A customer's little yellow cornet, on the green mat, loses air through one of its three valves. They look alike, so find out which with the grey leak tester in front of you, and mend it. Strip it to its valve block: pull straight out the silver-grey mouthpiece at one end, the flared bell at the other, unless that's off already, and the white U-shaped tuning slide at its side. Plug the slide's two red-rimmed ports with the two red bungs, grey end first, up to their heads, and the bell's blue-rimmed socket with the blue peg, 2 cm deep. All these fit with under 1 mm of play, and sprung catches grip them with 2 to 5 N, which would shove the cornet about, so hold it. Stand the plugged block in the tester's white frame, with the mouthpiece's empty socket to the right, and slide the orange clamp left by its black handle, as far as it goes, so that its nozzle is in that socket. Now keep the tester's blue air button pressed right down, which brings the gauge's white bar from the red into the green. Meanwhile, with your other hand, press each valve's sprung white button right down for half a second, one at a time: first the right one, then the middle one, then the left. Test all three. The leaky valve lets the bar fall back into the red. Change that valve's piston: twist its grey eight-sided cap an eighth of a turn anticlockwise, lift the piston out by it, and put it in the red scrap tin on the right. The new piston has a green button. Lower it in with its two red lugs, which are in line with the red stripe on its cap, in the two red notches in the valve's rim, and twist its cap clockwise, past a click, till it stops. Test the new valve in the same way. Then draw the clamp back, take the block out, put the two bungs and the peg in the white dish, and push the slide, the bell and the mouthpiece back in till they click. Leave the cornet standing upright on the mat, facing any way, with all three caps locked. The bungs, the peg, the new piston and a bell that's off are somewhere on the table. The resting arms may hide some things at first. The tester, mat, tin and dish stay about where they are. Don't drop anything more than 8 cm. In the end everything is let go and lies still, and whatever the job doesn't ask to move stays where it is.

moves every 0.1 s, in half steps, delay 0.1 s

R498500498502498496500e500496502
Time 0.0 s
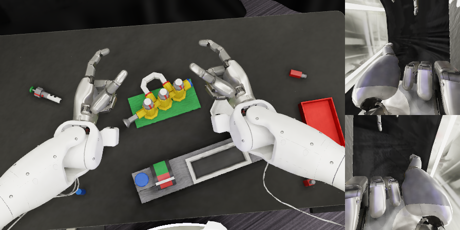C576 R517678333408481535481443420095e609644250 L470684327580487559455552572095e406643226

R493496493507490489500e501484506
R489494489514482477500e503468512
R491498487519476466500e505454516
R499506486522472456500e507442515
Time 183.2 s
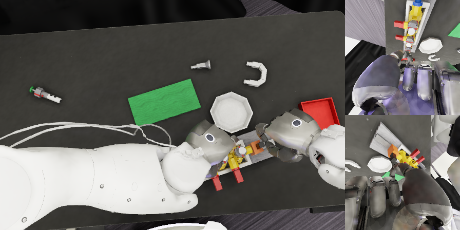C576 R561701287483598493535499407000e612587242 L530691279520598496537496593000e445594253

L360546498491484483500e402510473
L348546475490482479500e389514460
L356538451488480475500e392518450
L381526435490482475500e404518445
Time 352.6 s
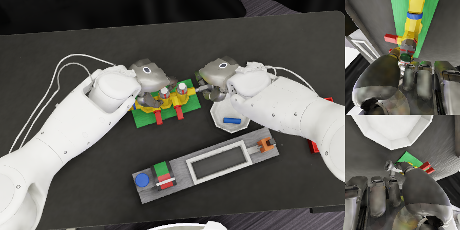C576 R525723330481598494525499403010e581621268 L495717323514599493548499588029e430643246

R502500502
R501500506
R500498504
R502496500
R502496496
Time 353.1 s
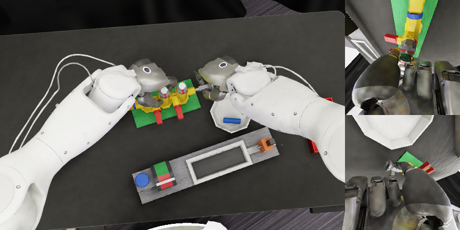C576 R525723331481598494525499403010e580621268 L495716323514599493548499588029e430643246

R502498496
R502500498
R502504496
R500506498
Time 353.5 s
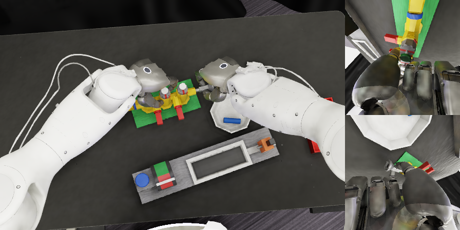C576 R525723330481598495525500403010e581620268 L496716323514599493549499587029e430643246

R500508502
R500506504
R502502504
R502498504
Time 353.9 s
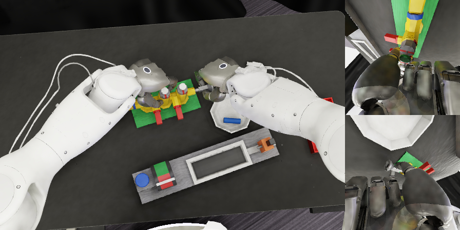C576 R525724330481598495525500403010e580621268 L495717323513599493548499588029e430643246

R500496504
R500496500
R502498498
hold
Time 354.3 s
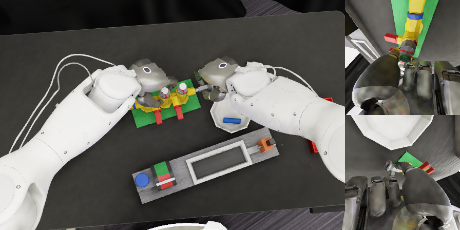C576 R525724330481598494525499403010e580621268 L495716323514599493548499587029e430643246

hold
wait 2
R498498500
R494498497
R492500497
